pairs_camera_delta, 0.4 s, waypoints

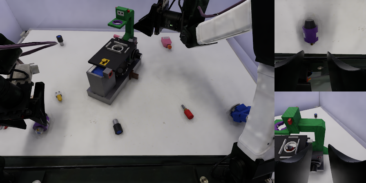R 8 -253 585, -91 -34 25, 42 -68 60, 38. L -295 85 451, 3 42 91, 99 -13 3, 57. Camera 483, 3 -65 -76

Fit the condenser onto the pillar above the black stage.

R: position x=+0 y=+0 z=+0 grip=+1 | L: position x=-19 y=-4 z=+9 rotation rx=+0.2 ry=-6.0 rz=+0.3 grip=+1
